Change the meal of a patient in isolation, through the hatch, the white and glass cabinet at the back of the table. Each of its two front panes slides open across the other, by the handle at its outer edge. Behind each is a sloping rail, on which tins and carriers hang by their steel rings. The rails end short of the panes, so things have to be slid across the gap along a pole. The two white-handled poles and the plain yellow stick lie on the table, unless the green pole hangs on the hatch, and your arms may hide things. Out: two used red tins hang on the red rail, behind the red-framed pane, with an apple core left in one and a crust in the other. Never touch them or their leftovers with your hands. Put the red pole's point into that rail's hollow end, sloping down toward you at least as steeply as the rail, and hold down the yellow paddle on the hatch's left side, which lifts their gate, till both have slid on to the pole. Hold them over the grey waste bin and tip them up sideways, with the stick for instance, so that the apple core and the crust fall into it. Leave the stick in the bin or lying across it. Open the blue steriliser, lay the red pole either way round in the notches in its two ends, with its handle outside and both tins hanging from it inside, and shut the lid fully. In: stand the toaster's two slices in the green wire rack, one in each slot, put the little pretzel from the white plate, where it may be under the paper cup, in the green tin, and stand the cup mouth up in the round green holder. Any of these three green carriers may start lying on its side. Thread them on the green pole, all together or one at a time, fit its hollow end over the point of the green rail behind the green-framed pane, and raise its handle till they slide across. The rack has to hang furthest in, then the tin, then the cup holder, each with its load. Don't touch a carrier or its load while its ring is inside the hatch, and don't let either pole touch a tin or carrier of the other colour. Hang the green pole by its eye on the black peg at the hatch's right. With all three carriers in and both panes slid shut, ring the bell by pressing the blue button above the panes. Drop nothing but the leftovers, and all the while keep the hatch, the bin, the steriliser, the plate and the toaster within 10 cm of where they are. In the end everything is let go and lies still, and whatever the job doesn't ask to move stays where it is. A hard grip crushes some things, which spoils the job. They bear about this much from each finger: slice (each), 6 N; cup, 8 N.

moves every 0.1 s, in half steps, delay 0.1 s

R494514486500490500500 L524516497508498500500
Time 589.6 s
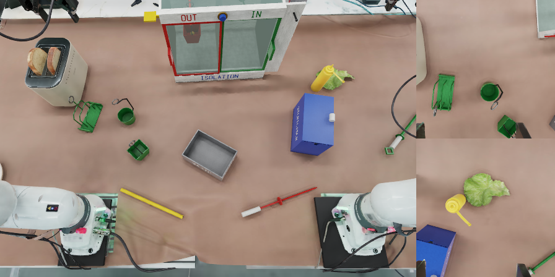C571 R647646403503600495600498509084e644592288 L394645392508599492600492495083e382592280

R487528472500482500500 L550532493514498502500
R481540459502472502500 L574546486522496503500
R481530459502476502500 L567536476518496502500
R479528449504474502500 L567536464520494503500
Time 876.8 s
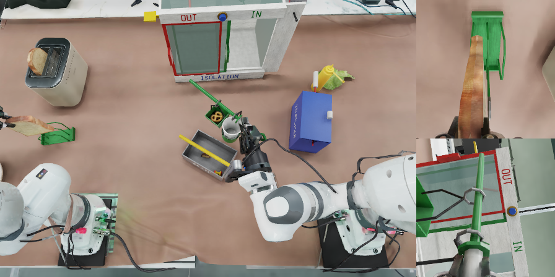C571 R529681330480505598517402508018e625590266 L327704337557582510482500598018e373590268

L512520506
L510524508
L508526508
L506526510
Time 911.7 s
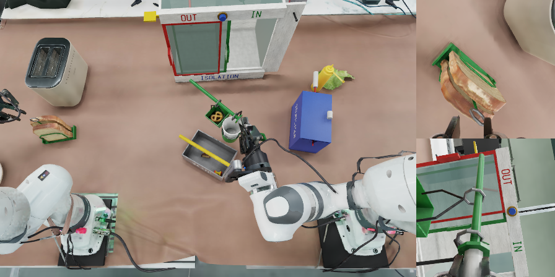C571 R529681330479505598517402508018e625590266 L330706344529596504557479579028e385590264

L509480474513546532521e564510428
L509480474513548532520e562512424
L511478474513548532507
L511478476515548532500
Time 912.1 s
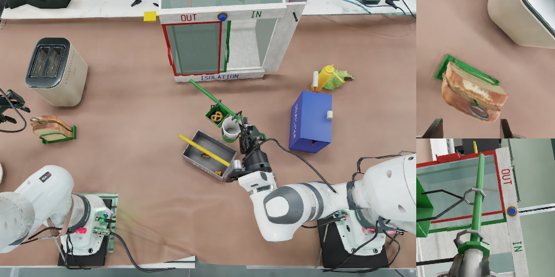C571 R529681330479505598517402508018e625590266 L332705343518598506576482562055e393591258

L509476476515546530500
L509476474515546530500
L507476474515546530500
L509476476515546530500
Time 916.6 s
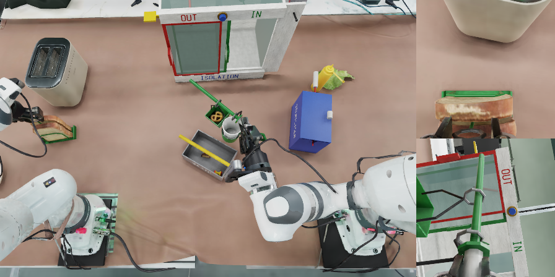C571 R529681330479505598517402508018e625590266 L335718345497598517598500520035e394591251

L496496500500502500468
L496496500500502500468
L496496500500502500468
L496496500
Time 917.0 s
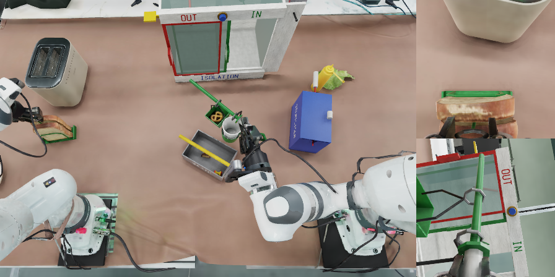C571 R529681330479505598517402508018e625590266 L335718345497598518598500520032e394591252

L496498500
L498498498
L498498498
L500486498
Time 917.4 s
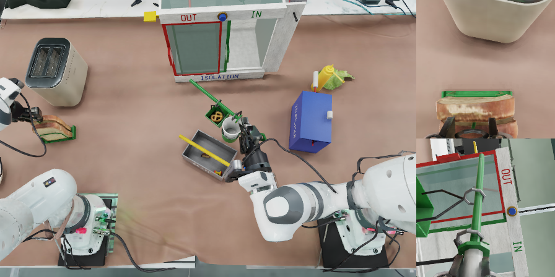C571 R529681330479505598517402508018e625590266 L335718345497598518598500519032e394591252

L500474500
L502452498
L502432496
L514414496500506502490
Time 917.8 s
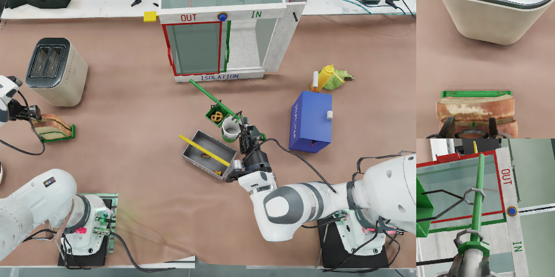C571 R529681330479505598517402508018e625590266 L335715346498598517598498519032e395592251

L526404495502512504490
L554418495502526504490
L578438498502538506490
L570464496502530504490
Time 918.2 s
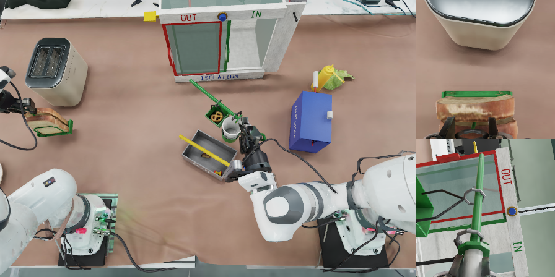C571 R529681330479505598517402508018e625590266 L338704348500598518599498511032e399593246

L578476500502534504490
L582482500500538502490
L566488496500530502490
L574484500502532502490
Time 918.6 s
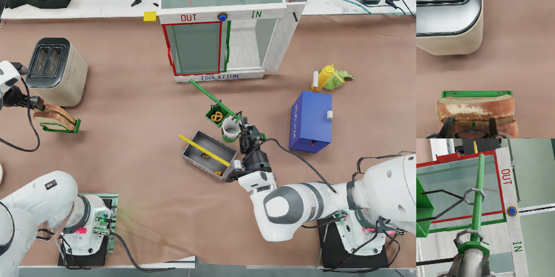C571 R529681330479505598517402508018e625590266 L349701350502599517600499492032e400595240

L582478502502536502490
L568480500502530500490
L576476502502532500490
L580474504504536500490
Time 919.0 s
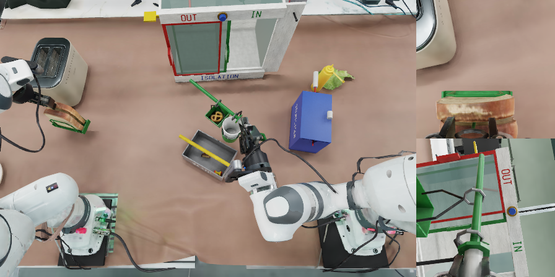C571 R529681330479505598517402508018e625590266 L359700352505599516597499476032e399595237

L564478500502530500490
L574478502502532502490
L580476502502538502490
L566480500502530500490
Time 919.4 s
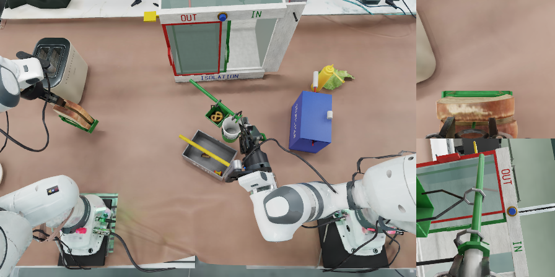C571 R529681330479505598517402508018e625590266 L368698354508599515591499459032e397596235

L572478502502532500490
L578476504502536500490
L562480502502528500490
L572480504502532500490
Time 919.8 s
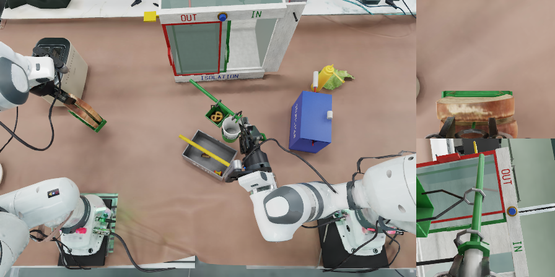C571 R529681330479505598517402508018e625590266 L379696356510598514582500443032e396596234

L578480506500538500490
L562484504500530500490
L570484508498532500490
L578486512498536498490
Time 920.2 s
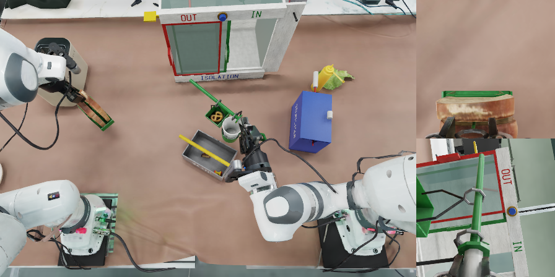C571 R529681330479505598517402508018e625590266 L388693357512598514571501430032e394596234

L562490510498530498490
L570490514498534498490
L578490514496538498490
L562492512496530498490
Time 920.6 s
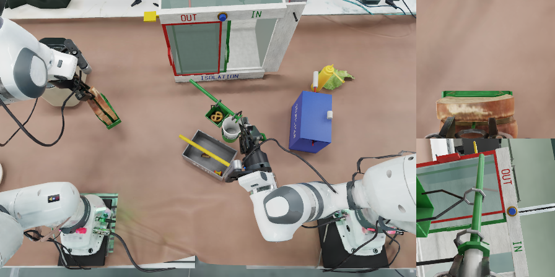C571 R529681330479505598517402508018e625590266 L398691359514598512558501419032e392595235

L572488514496532500490
L578486516498536500490
L562490512498528500490
L568488512498532500490
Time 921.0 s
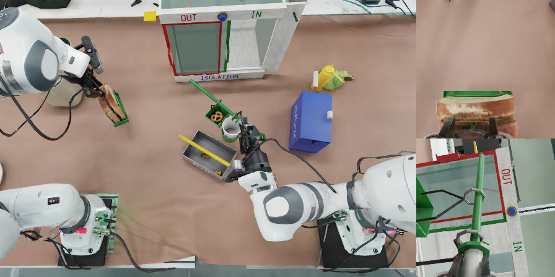C571 R529681330479505598517402508018e625590266 L408689361516598509543501410032e390593240

L574488512496538500490
L558490510496530500490e479490537
L568488512496532500490
L574486516498536500490
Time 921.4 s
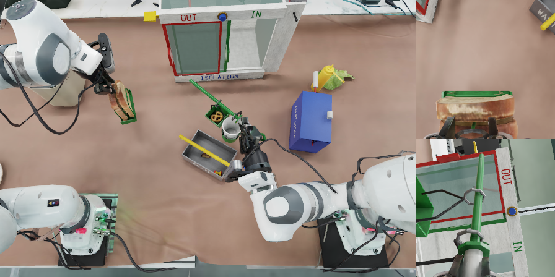C571 R529681330479505598517402508018e625590266 L419688363518598506526501404032e389592244

L552490511498530502490
L558488514498532504490
L564488516498538504490
L548490513498530506490
